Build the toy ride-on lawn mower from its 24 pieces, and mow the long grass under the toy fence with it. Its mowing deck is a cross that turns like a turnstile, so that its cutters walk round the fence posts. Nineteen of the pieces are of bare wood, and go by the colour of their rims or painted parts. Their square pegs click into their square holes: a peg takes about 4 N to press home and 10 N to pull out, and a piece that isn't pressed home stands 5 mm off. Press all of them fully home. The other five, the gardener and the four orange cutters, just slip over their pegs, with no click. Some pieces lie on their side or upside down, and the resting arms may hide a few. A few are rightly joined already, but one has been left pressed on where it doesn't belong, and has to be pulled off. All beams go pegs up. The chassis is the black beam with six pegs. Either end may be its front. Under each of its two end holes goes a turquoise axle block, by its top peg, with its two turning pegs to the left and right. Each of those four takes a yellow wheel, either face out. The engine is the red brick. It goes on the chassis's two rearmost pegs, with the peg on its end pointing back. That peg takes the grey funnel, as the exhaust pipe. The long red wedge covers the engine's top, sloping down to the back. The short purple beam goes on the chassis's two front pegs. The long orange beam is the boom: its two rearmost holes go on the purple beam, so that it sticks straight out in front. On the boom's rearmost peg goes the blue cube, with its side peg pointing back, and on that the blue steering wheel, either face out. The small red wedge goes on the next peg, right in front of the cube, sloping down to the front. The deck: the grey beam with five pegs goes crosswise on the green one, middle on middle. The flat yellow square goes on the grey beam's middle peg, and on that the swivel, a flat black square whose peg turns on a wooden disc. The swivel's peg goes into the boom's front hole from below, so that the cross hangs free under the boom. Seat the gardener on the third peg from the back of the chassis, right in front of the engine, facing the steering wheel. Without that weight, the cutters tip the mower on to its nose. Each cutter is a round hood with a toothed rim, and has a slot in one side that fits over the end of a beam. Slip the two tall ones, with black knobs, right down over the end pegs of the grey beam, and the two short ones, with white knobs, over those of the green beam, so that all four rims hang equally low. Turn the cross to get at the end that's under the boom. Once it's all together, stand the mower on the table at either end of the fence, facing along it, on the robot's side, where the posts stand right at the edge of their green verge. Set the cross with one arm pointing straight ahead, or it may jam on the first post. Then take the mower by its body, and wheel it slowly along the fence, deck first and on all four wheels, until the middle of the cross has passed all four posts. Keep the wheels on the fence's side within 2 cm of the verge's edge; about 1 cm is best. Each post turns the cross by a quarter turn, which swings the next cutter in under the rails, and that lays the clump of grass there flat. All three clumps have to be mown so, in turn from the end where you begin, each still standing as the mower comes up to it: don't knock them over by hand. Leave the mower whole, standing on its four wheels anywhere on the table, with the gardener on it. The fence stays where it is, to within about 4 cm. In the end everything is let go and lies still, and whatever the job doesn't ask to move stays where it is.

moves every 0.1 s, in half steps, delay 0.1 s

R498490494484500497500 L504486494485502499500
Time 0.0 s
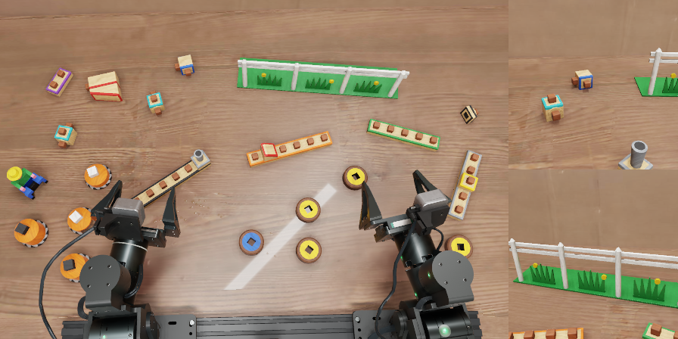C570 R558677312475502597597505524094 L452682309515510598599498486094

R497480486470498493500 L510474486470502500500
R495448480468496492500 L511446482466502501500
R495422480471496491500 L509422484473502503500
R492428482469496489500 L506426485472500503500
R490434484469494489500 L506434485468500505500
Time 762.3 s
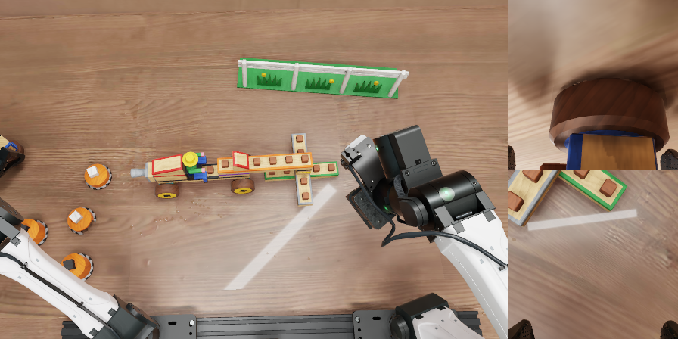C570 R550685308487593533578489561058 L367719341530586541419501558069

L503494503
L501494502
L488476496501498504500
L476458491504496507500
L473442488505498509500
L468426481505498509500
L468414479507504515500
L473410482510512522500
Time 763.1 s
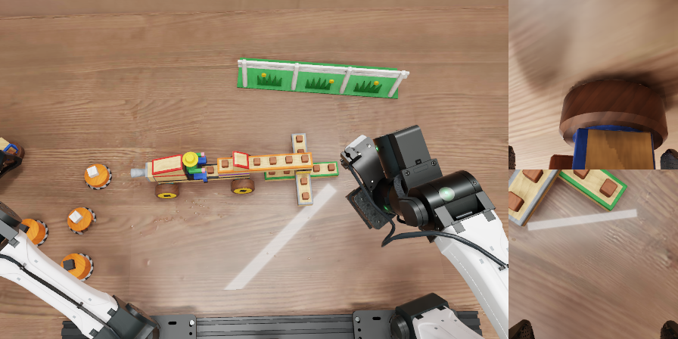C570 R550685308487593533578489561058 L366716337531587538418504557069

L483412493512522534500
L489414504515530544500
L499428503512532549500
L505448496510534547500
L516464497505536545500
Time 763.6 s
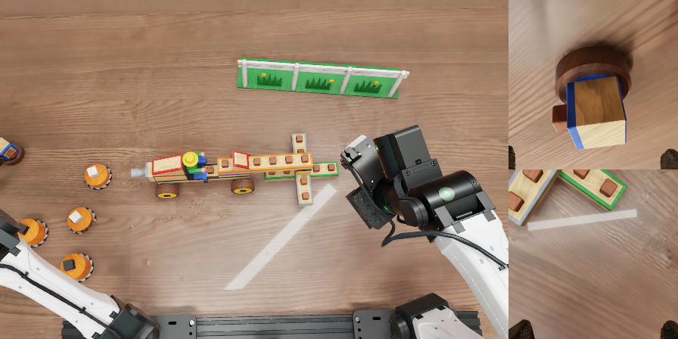C570 R550685308487593533578489561058 L364706335516590540428483568069

L518468496505536545500
L518470496505536547500
L517468494503534547500
L517468494502534548500
L518470496502534548500
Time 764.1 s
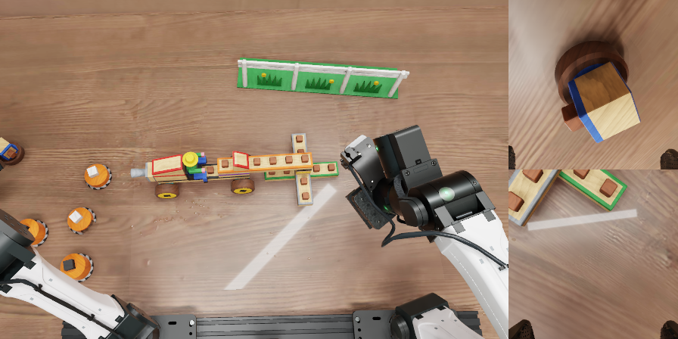C570 R550685308487593533578489561058 L367706334500591541450464579069

L517472494500534549489
L518474492499534547489
L516474492499534547494
L517474494498532549500
L517474494498532549500
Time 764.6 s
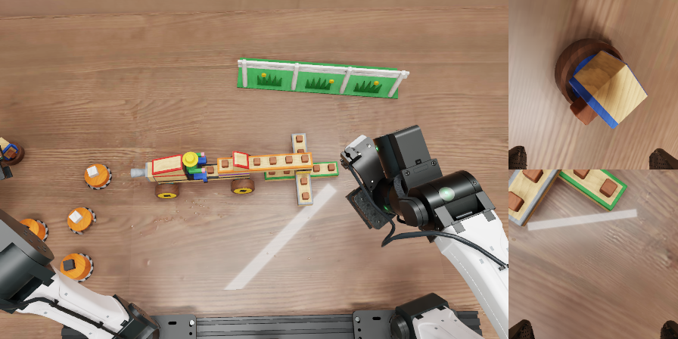C570 R550685308487593533578489561058 L370705332482588543478454586059

L517474494496530550500
L515474493496530550500
L516476490494528551500
L518478490494528551500
L518478490494526551500
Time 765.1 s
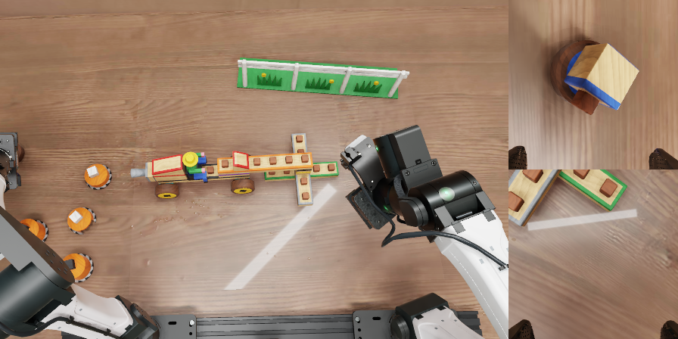C570 R550685308487593533578489561058 L374705331464580547507452587059

L516478490492526551500
L516478490492524551500
L518478490491522554500
L518478490491520554500
L519480487488518553500
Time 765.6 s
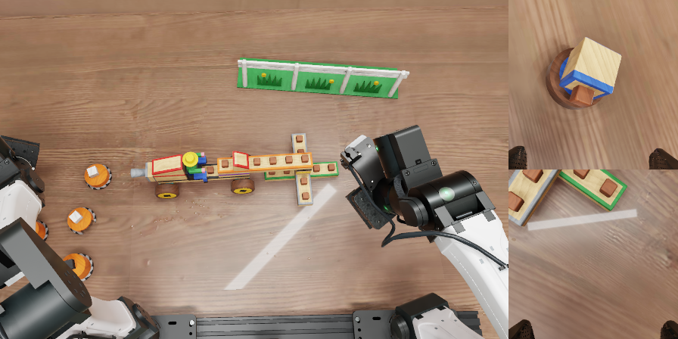C570 R550685308487593533578489561058 L378704330447567553534460585058

L516482486488518553500
L516486486489516554500
L517490488489514554500
L517502488486510553500
L513518487484508552500
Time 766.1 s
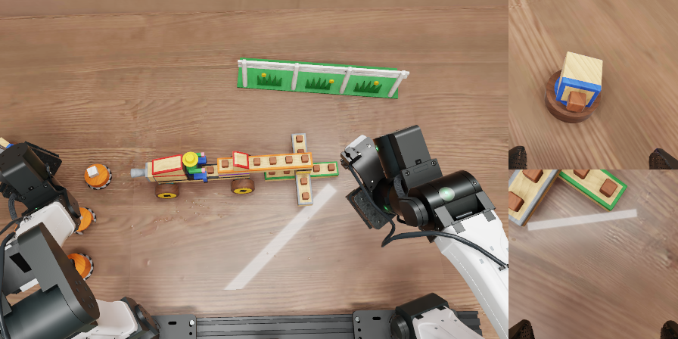C570 R550685308487593533578489561058 L381701329432545559553475581058

L508542487479504543500
L506556485476500534500
L503548490480500528500
L502536495485500524500
L499528498486500515500
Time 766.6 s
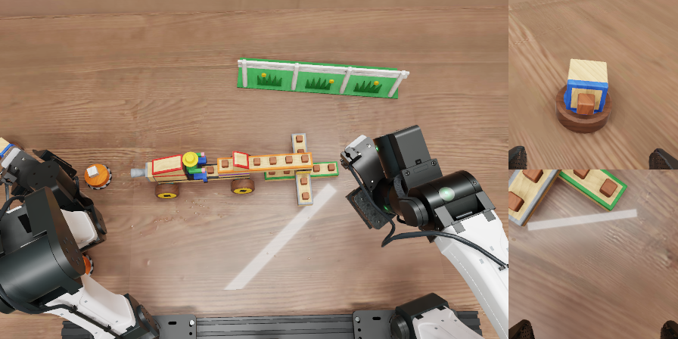C570 R550685308487593533578489561058 L382708327424530557558492581058

L494520502489500510500
L490508508492500509500
L487504511496500508500
L484500514498500507500
L485494518500500506500
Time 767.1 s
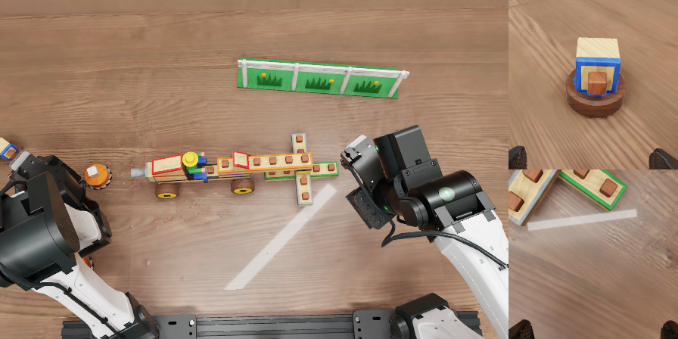C570 R550685308487593533578489561058 L381713327423532555558499582058

L487488519502502506500
L489486517504502505500
L491486516502502506500
L491488516504502505500
L490488514
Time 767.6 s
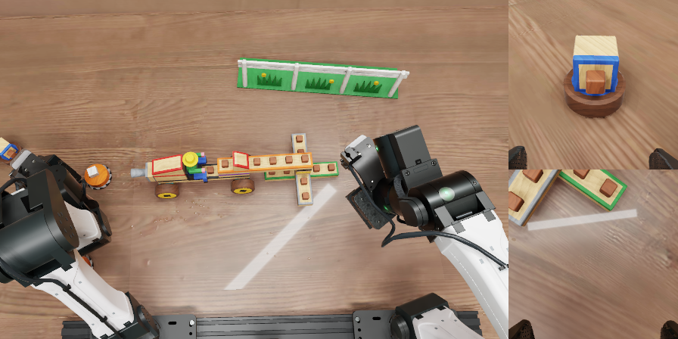C570 R550685308487593533578489561058 L381713328423531555558500581058

L493490511
L496496506
L497496503
hold
hold
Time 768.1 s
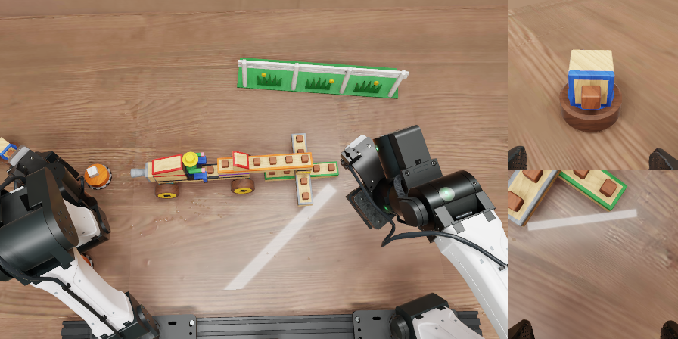C570 R550685308487593533578489561058 L380712329422529556558500581058

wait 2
L487486511501498502500
L473474520503496501500
L453484531503494501500
L444492534503494501500
L457504527
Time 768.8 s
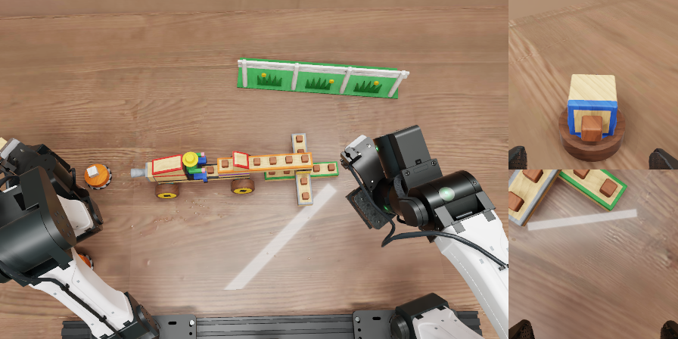C570 R550685308487593533578489561058 L373709334420526554555499583058

L474532517495498498500
L484540514
L487538511
L484524510
L483512512
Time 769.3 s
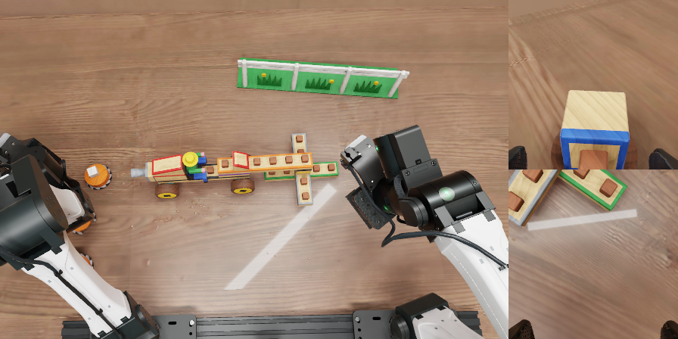C570 R550685308487593533578489561058 L368715336419529552554500584058

L484508514
L487508513
L489512510
L494510506
L499510503
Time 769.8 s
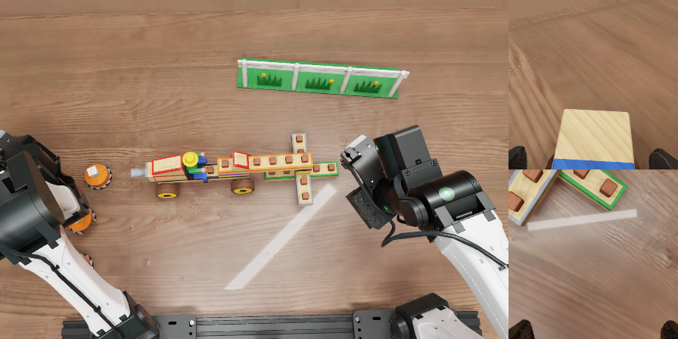C570 R550685308487593533578489561058 L364716339419527552554500584058

L507508502
L514508504497504497500
L516508503497504497500
L516508503497504497493
L513508502497504497493
L513506502
L513506502
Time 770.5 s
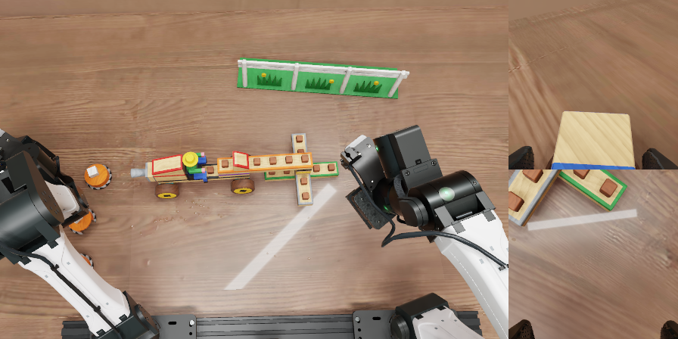C570 R550685308487593533578489561058 L364716339420528552554500584052

L510504499
L508502497
L508502497500502500494
L506500498500500500494
L504498501
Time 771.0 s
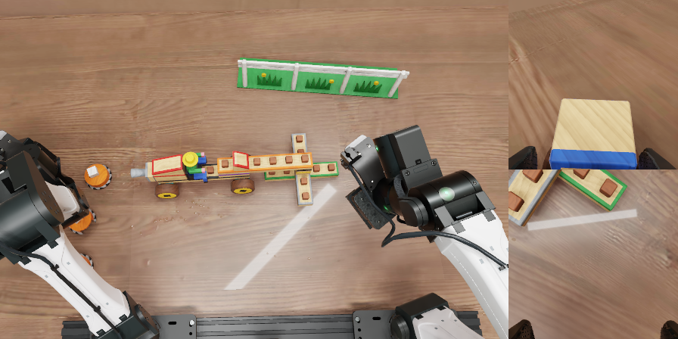C570 R550685308487593533578489561058 L365717338420530552555500584047

L503494501
L503494501
L500494500
L500494500503500501495
L498494501503500501494
